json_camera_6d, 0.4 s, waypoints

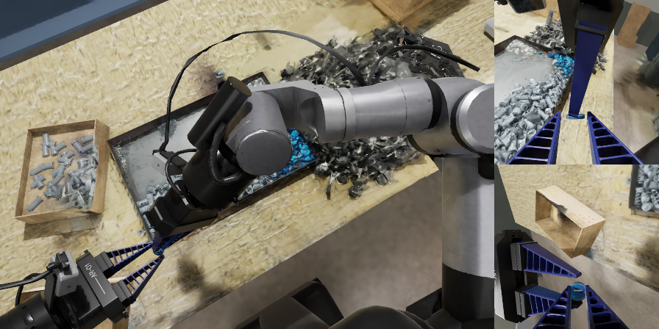R -149 139 541, -62 61 48, 59 -3 80, 17. L -159 150 539, 75 -49 44, 66 59 -46, 30. Camera 757, 1 -29 -96
{"right": {"position": [-0.149, 0.139, 0.541], "rotation": [-0.508, -0.789, 0.344, 0.593, -0.031, 0.805], "gripper": 0.017}, "left": {"position": [-0.159, 0.150, 0.539], "rotation": [0.038, -0.639, -0.769, 0.660, 0.594, -0.461], "gripper": 0.030}}

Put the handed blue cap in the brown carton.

{"right": {"position": [-0.149, 0.139, 0.540], "rotation": [-0.509, -0.789, 0.345, 0.592, -0.030, 0.805], "gripper": 0.000}, "left": {"position": [-0.155, 0.148, 0.540], "rotation": [0.038, -0.638, -0.769, 0.658, 0.595, -0.461], "gripper": 0.026}}
